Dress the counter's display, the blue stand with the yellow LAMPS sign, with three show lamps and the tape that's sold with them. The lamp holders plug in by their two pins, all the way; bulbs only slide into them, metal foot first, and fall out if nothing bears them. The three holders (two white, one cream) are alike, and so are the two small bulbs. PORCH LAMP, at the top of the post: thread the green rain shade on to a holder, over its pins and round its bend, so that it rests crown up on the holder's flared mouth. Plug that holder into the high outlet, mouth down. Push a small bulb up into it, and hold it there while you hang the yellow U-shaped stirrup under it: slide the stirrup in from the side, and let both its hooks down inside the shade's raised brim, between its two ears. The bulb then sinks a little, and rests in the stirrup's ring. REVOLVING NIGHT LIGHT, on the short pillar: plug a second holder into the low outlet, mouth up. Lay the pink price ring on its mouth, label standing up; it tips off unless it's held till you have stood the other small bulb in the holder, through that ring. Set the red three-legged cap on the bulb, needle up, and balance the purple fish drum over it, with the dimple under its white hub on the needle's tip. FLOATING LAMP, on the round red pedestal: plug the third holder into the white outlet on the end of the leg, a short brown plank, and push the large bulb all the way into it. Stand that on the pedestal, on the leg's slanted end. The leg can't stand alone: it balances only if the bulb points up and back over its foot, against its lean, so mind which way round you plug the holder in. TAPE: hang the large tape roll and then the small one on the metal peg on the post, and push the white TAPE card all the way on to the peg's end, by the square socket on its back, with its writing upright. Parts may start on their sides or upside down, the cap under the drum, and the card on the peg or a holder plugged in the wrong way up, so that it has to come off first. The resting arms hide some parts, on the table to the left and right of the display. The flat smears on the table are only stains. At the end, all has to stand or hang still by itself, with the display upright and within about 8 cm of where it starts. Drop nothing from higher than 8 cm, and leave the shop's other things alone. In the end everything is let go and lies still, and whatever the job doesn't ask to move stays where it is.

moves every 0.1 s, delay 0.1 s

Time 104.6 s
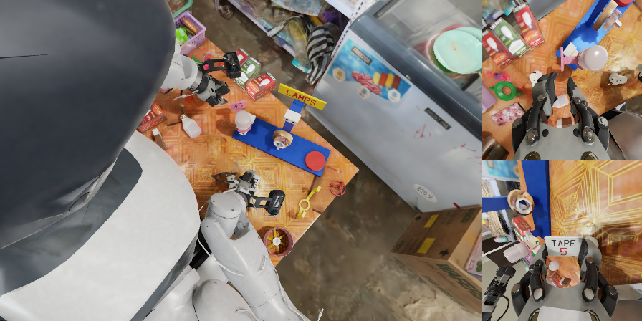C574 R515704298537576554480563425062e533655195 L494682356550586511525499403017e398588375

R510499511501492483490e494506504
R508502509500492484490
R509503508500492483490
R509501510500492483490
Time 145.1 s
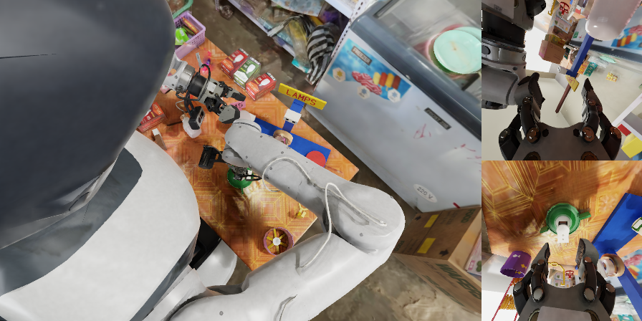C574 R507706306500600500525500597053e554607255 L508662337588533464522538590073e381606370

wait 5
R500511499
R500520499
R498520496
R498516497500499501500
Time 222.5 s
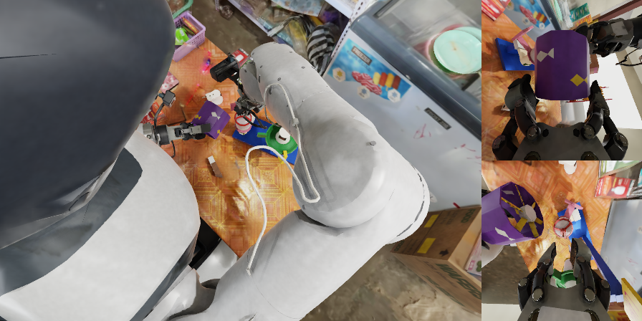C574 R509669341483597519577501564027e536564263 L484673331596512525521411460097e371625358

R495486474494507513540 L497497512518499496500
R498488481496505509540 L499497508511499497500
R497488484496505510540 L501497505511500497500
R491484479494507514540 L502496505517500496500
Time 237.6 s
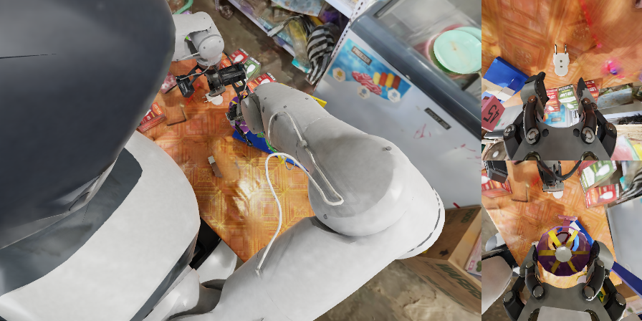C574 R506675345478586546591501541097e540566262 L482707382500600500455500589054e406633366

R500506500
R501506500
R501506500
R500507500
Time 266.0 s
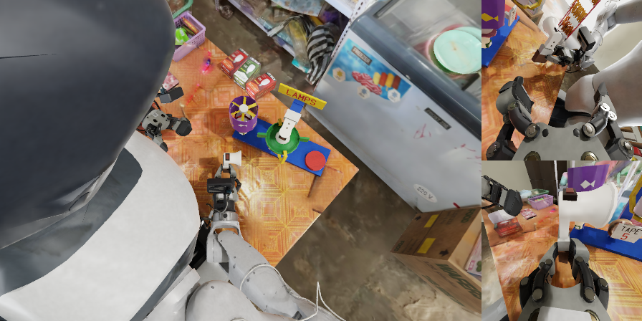C574 R494696308498508600600503501020e544648200 L464678317577525441468436430117e359606357

L495501505506505497500
L489502510512509493500
L488503516514510491500
L487504517514511491500
L487505519514511491500
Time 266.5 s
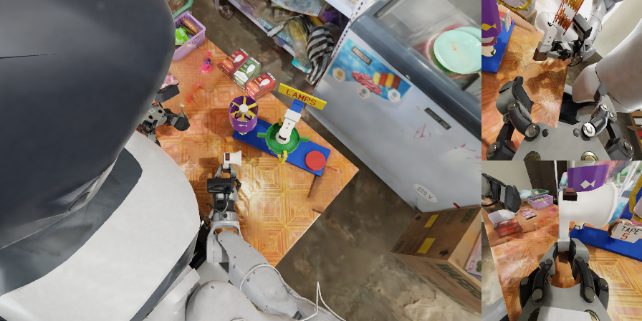C574 R494696308498508600600503501020e544648200 L459679321570527434449454427117e360605357

L486504519513511491500
L486504519512511491500
L486505519512511490500
L486505519512512490500
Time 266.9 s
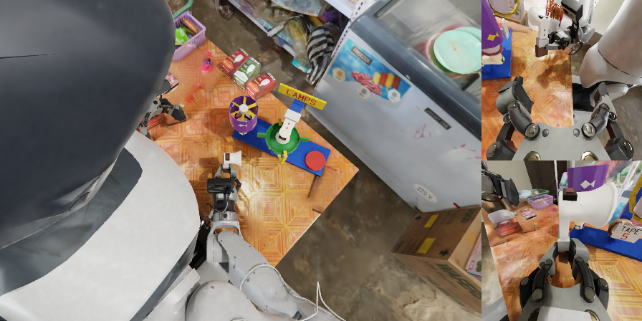C574 R494696308498508600600503501020e544648200 L452680328562530428432476431117e360605357

L486504519512512491500
L487504520512512490500
Re497501495 L487505519512512490500
Re497501495 L487505519511512490500
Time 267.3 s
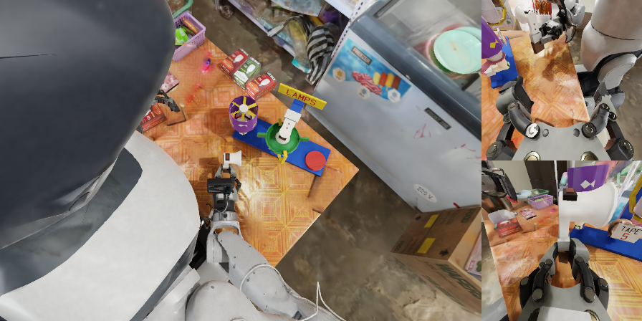C574 R493696308498508600600503502020e543648200 L444683335551535422416499445117e361607358

L487504520511513490500
L487504520512513490500
L487504520512512490500
R502498497503497493490 L486505519511512490500
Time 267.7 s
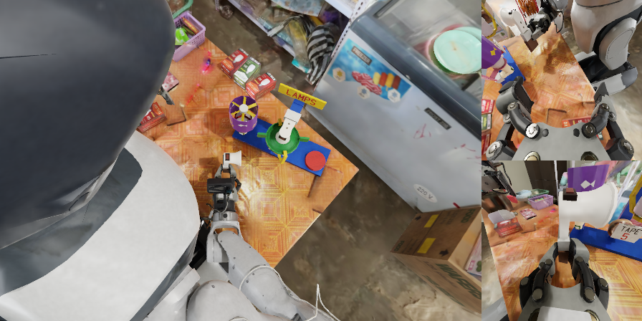C574 R493695308497507600600502502020e543647199 L438685343541542419409520464117e363609359

R504495493507494486490 L485505519510513491500
R508496491508494483490 L485505519510513491500
R509497491507494483490 L486505519511513490500
R508496491507494484490 L485505518511513490500
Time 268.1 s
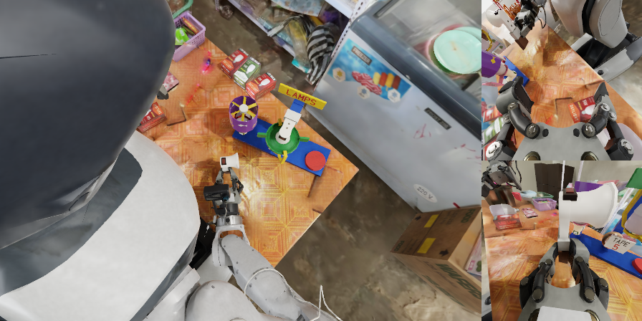C574 R495693305490499599598482510020e545645198 L432687350533548419408535484117e364609360

R508495491508494483490 L485505518511513491500
R507495491508493483490 L485505519511513491500
R508496491507494483490 L484505520511513491500
R509496492507494483490e504491493 L483505521511512491500
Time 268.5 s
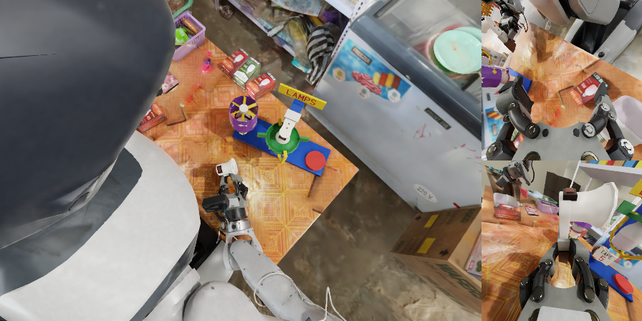C574 R497691301479491597589457515020e548641198 L425689357524557421413549509117e365608361

R508496492507494484490e503492493 L483505520511512491500
R510496491508495484490 L482505520511513491500
R508495491508494483490 L482505520511513491500
R508496491507494483490 L483505520511513492500
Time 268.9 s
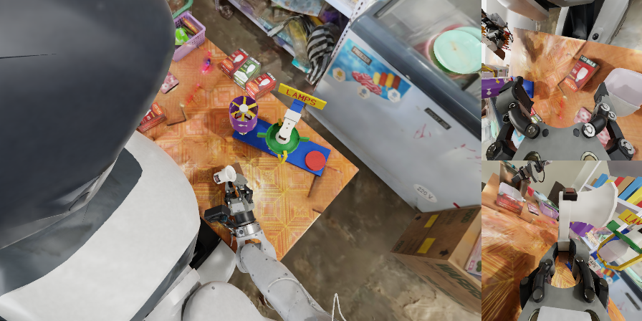C574 R498688297467486593575436517020e550638196 L418692365518566427425558533117e366605362

R509495492507494483490 L483506520512512492500
R508496492508494483490 L483506521512512491500
R509495492508494483490 L482506521511513491500
R508496492507495485490e500493491 L480513520511510493500
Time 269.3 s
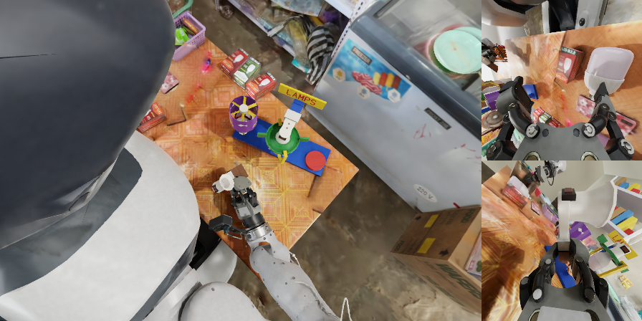C574 R500686294454486588555418516020e552634194 L411695373514575435442559556117e364603361

R508496493506496487490e499494490 L479518520510506495500
R507498495504497490490 L480516515507504497500
R506499496504497492490 L484516509504501501500
R505498498503498493490 L487516506502498502500
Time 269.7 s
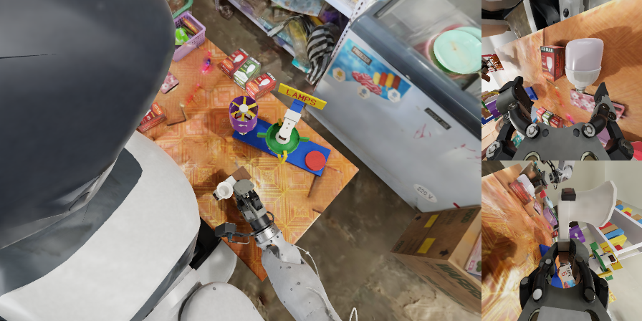C574 R502685291447487584541410512020e552631192 L404701380513581443448554566117e364603361

R504498498503499495490 L490515504501497502500
R503497499502499496490 L492512503
R502498499502498497490e496501493 L494510502501499501500
R503498500502499497490e496502493 L495508502
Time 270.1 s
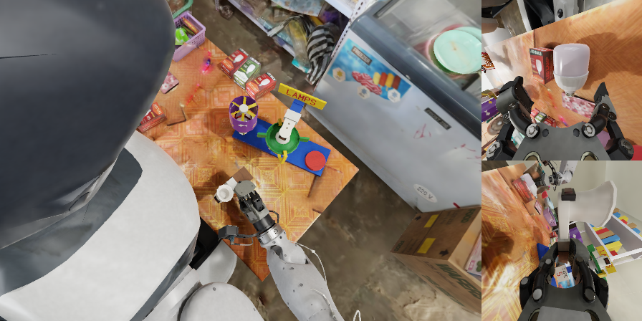C574 R503684291444488582534407510020e552630191 L400707382513583445445552566117e365604361

R502500499 L496507501501499501500
R502501498500500498490 L497507501
R502500499501499498490 L496507500500499501500
R501499499501499498490 L496506501
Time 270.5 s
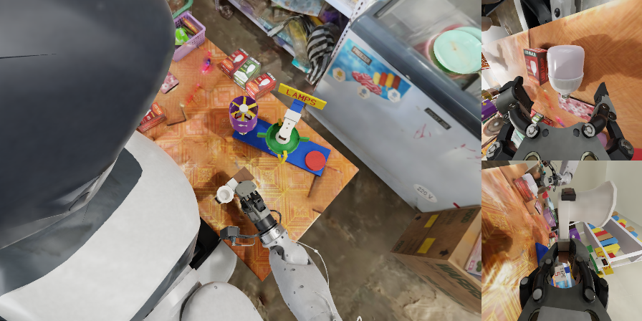C574 R503684290443489581532406510020e551630189 L399709382512583446444551565117e365605361

R501499500 L497505501
R502499500 L499503500
R501499501e497502496
Re497502496
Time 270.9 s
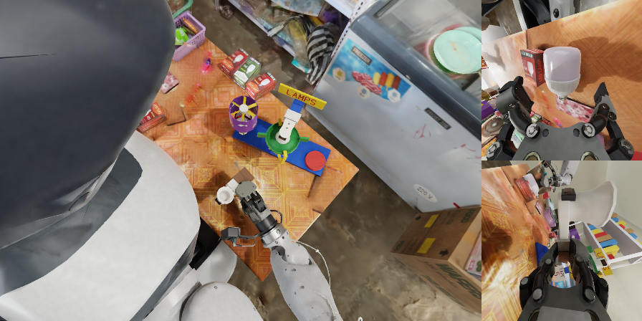C574 R504684290442489581531405509020e551630189 L398710383512583446443551565117e365606362

hold
hold
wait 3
L502510494500499501500
L503517490
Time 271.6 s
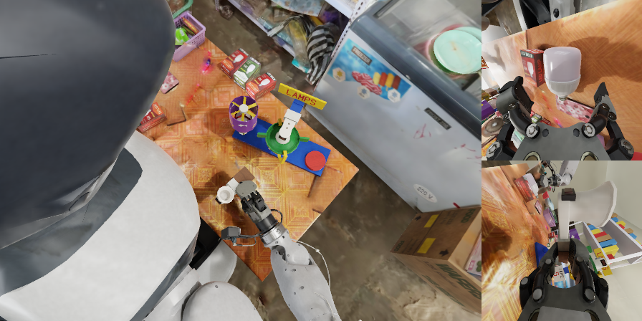C574 R504684290442489581531405509020e551631188 L398711382513584447443550565117e366606362

L503515489
L503512491
L503511492
L502510492
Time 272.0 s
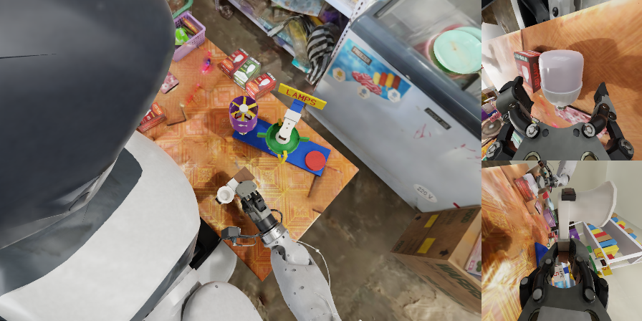C574 R503684290442489581531405509020e551631188 L399717379512584446442550565117e366608362

L501506494
L501505495
L502506495
L502506495
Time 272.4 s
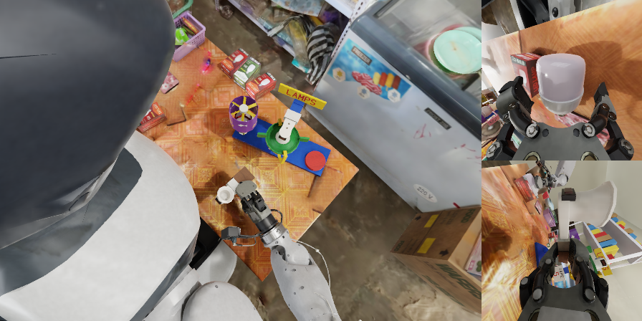C574 R503684290442489581531405509020e551631188 L399720377512584446442550565117e367610362

L502506495
L501506495
L501504496
L500502498500500500491
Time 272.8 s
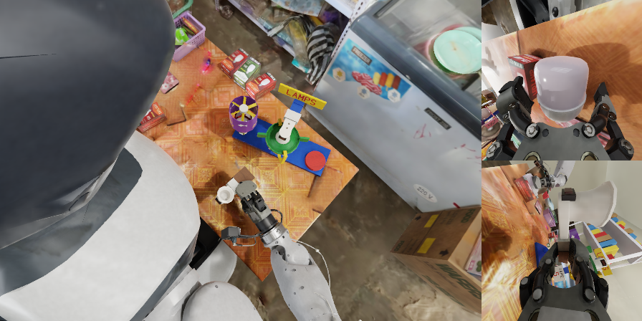C574 R503684290442489581531405509020e551631188 L400722376512583446442550565117e367611362

L501500499500500500491
L501500499500501500482
L501500499500501500482
L501499499500500499482
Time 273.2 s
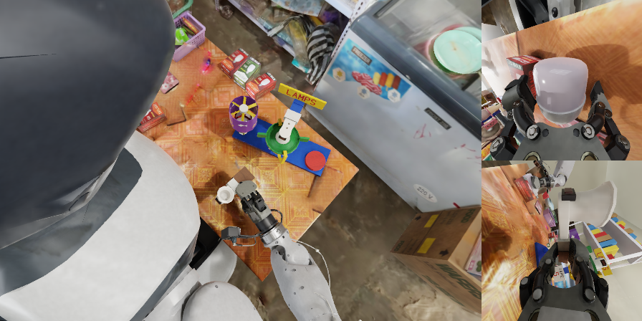C574 R503684290442489581531405509020e551631188 L400722375512583446443551565097e367611362

L499500500500499500482
L499501500500500501482
L499501500500500501491
L499501500500500501491
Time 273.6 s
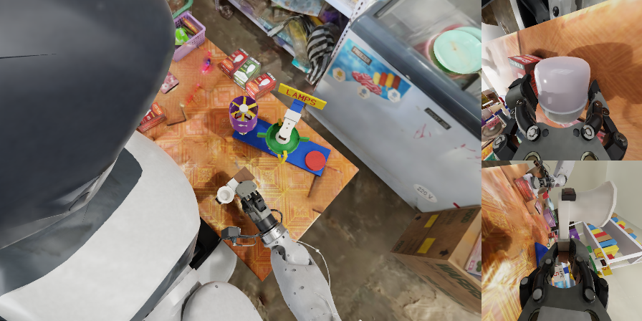C574 R503684290442489581531405509020e551631188 L400722375513583446443551565096e367610362

L499501500500500501491
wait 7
L499486500
L499472500
L504459498499498500490
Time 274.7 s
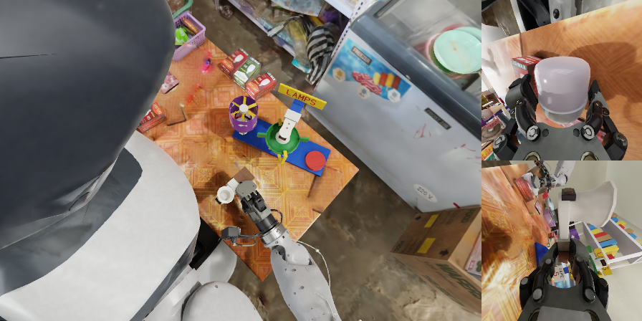C574 R503684290442489581531405509020e551631188 L399717375511583446443550565096e365607361

L510455494498497501490
L515450490496497502490
L519447487494496502490
L522449484493495502490
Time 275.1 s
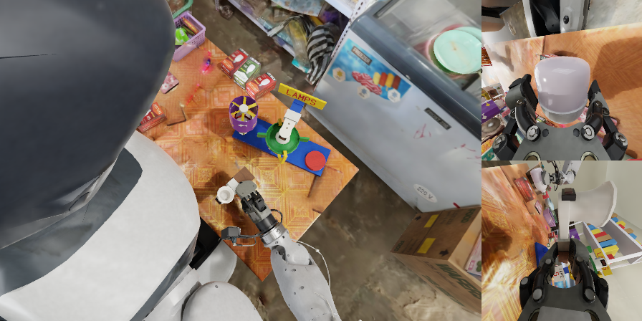C574 R503684290442489581531405509020e551631188 L404698370512580441437552558096e361598359

L523452482492495503490
L527457479491494504490
L530460477490493504490
L531462473489492504490
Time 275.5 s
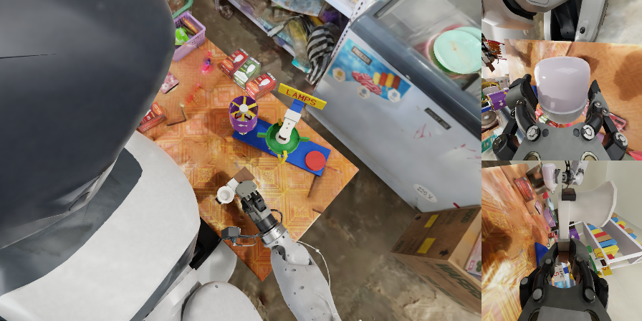C574 R503684290442489581531405509020e551631188 L414681361513572431428554543096e359594357

L532464472489492505490
L532467469489491505490
L518480481491497504490
L519481481490497504490
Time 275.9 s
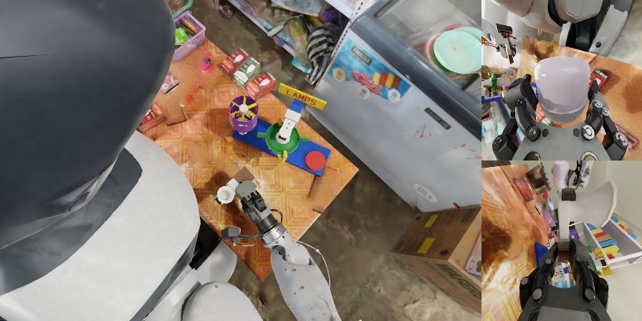C574 R503684290442489581531405509020e551631188 L426669351518563425420554527096e359593357

L524478478488495506490
L526478476488496504490
L524480477488496504490
L515487486492499502490
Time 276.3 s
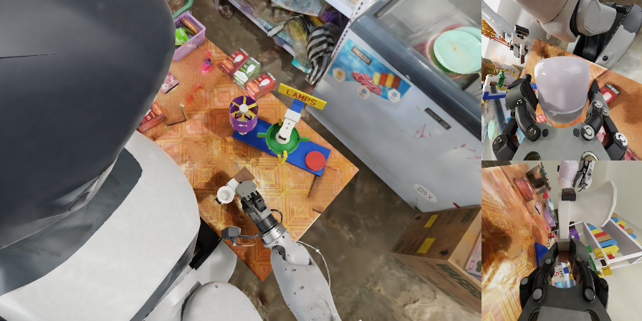C574 R503684290442489581531405509020e551631188 L436661342522553418414550509096e360595358

L515487486493498502490
L520483481491496505490
L524480476490495504490
L525481477491494503490e501515500
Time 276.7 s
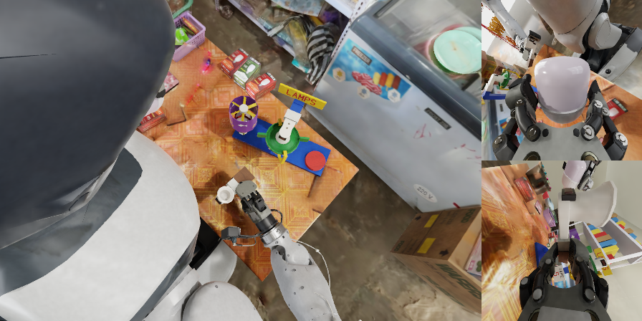C574 R503684290442489581531405509020e551631188 L443655335524544414411546498096e362599359

L525481477491494503490e502516500
L525482475489493504490
L524482475489494504490
L523482476490494504490
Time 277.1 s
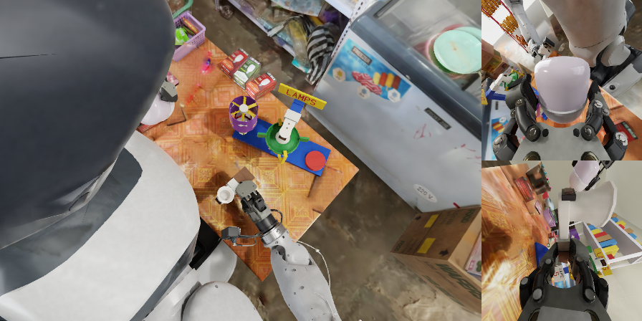C574 R503684290442489581531405509020e551631188 L453649326531534411409538483096e363604360

L523482476491495504490
L523483476491495504490
L524483476490494503490
L521484477491494504490
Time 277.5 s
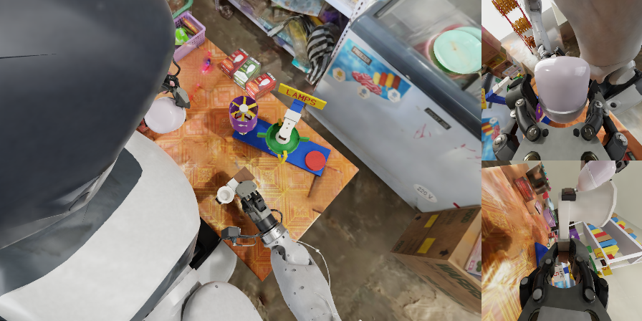C574 R503684290442489581531405509020e551631188 L464642317539524411410529468095e365608361

L522484476490495504490
L523484475490495504490
L522485475491495504490
L522485475490494504490
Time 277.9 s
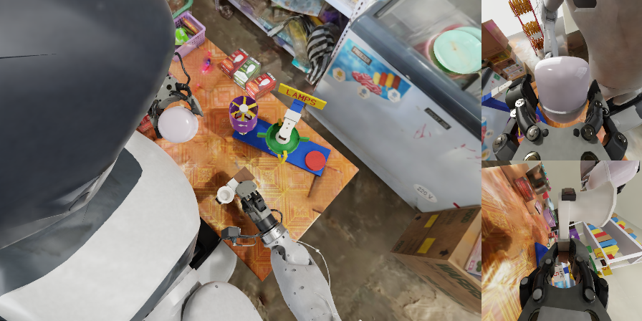C574 R503684290442489581531405509020e551631188 L474637309546515412412518457095e368611362

L523485475489494504490
L520486476490495504490
L521487475491495504490
L523488474490494504490
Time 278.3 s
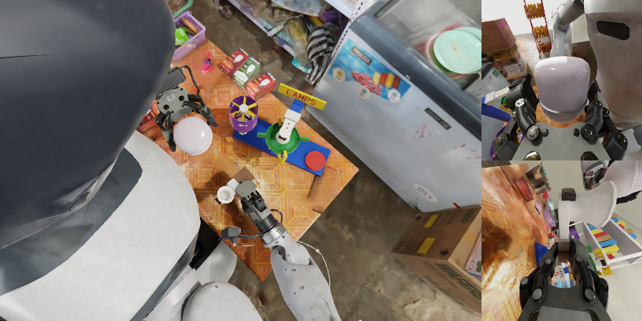C574 R503684290442489581531405509020e551631188 L484632300555506417416505446095e373616363

L519489476490495503490e515512504
L519492476490495504490e517515503
L523495474490495505490
L518495477491496503490
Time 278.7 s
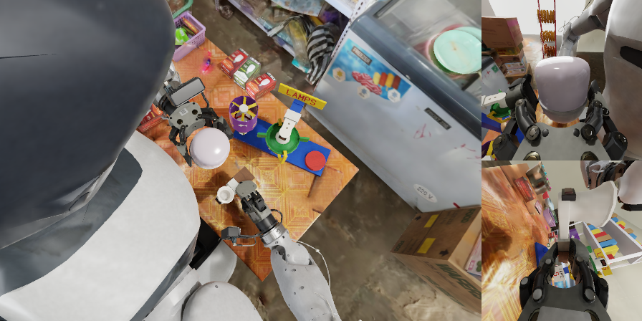C574 R503684290442489581531405509020e551631188 L494630291563499422422491437095e379623364

L517503478491496503490
L519510478491495504490
L516511480492496504490
L512513486494497503490
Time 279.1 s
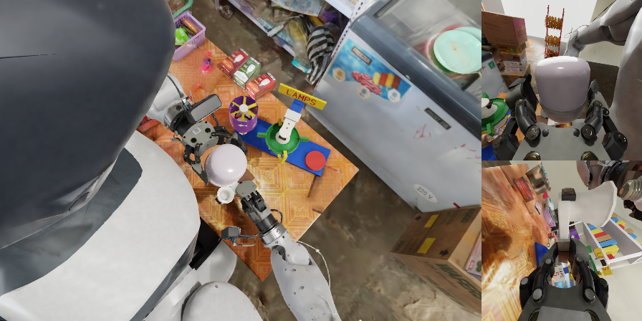C574 R503684290442489581531405509020e551631188 L502633283568494427428480434095e385632362

L509514491496498502490
L507513493496498501490
L506510495497498501490
L505508496497499501490
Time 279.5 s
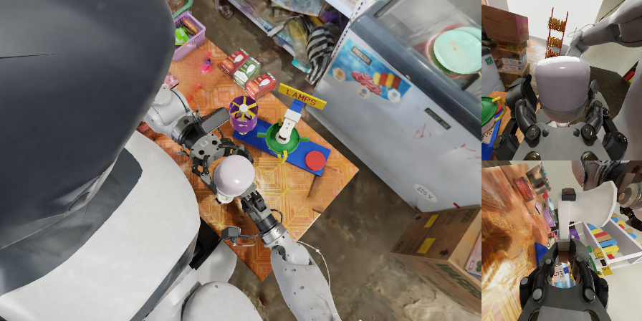C574 R503684290442489581531405509020e551631188 L505638280571492430430475433095e388638359

L505506497498499501490
L504506497
L503505497498499500490e500508493
L503505497e500509493
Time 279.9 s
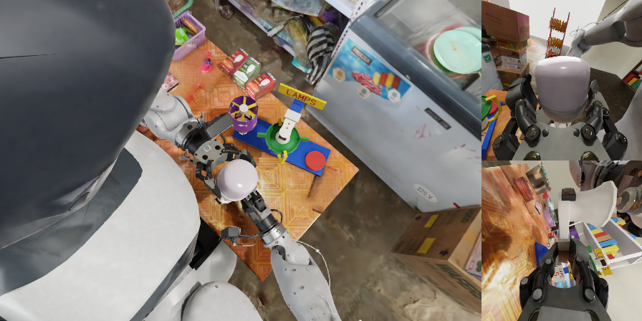C574 R503684290442489581531405509020e551631188 L506641278572491431431473432095e390641357

L504504498498499501490
L503502500
hold
hold
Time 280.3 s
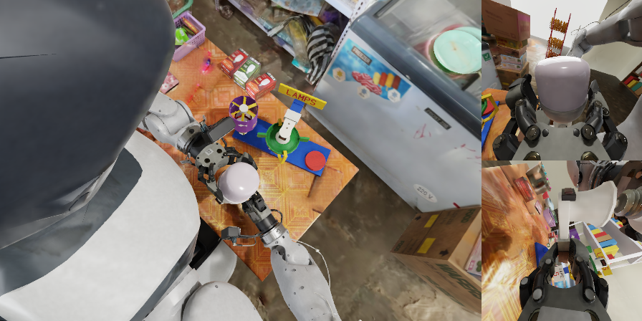C574 R503684290442489581531405509020e551631188 L507642278572491431432471432095e390643355

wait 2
L500502500
L500505499
L500505499
L499506499
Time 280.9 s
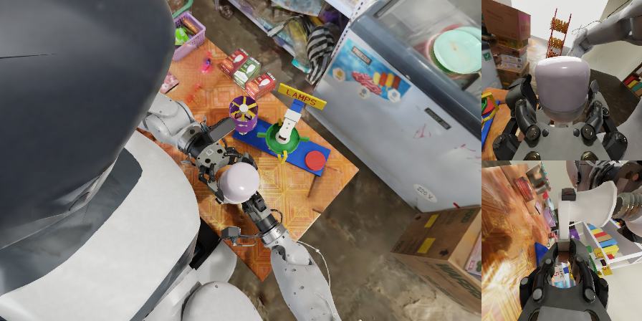C574 R503684290442489581531405509020e551631188 L507644278572491432432471432095e390643355

L498506499
L498507499501500499490
L498506499
L498507499
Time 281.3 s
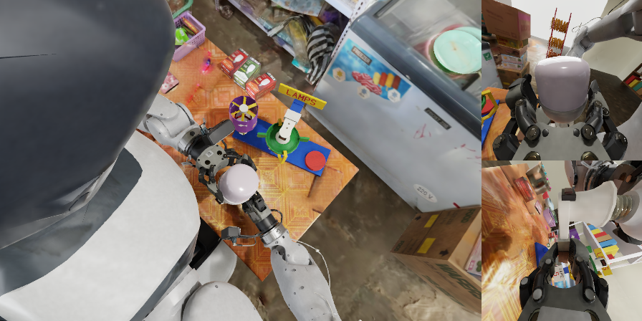C574 R503684290442489581531405509020e551631188 L507646278573491432432473432095e389643355

L497506498
L497506498
L497506499
L498506499
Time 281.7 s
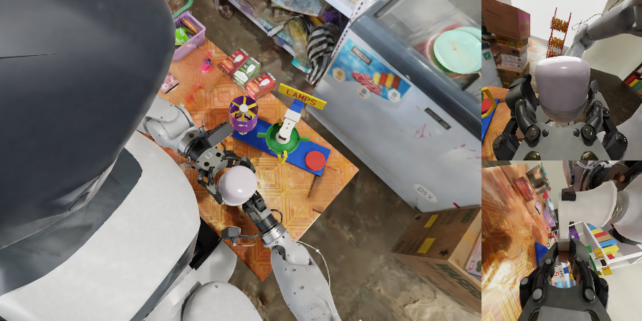C574 R503684290442489581531405509020e551631188 L506648277572490432432473432095e389644354

L498507499
L497507499
L497507499
L498508500
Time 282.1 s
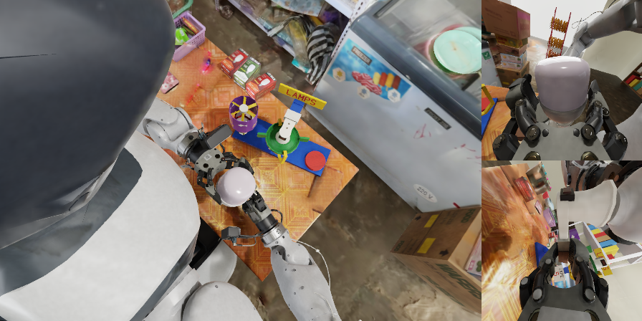C574 R504684290442489581531405509020e551631188 L505650277572490432432473432095e388644353

L498509500
L498510500
L498506500
L499502500
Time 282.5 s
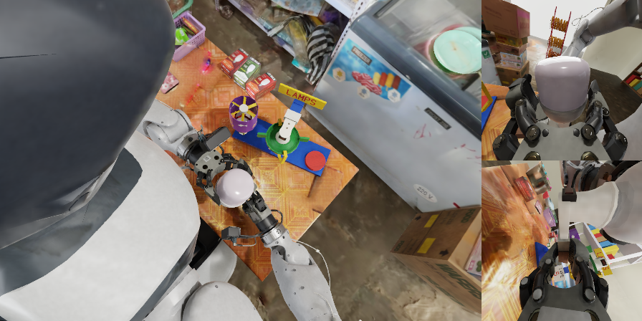C574 R504684290442489581531405509020e551631188 L505652277572490432432473432095e388644353

L499502500
L499502500
L499502500
L499502500
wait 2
L500501501500500501516
L500501501500500501516
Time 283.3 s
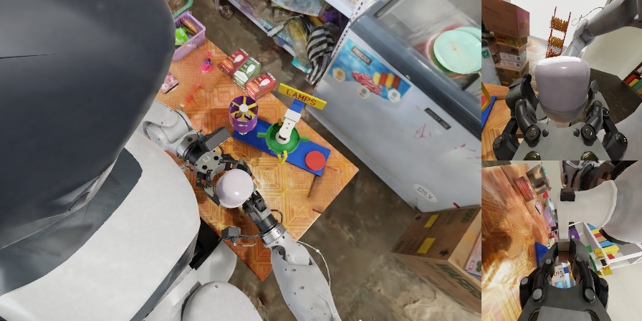C574 R504684290442489581531405509020e551631188 L504653277572490432432472432098e388644353

L500500500500500500512
hold
hold
hold
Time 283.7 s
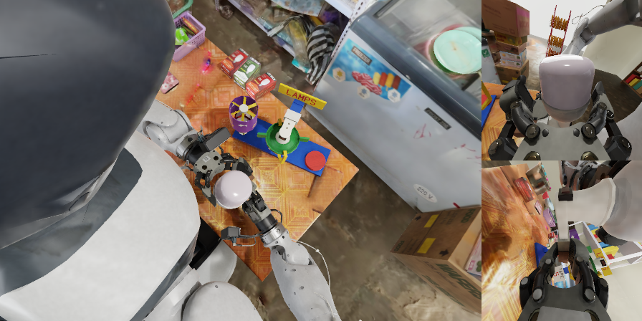C574 R503684290442489581531405509020e551630188 L504653277572491432432472432110e387644353

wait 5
R515500495499502501490 L494500506
R529501491498503503490 L488501512
R538503489497504503490 L484502515
R524502494498502501490 L490500509
R524504497497503502490 L490500509
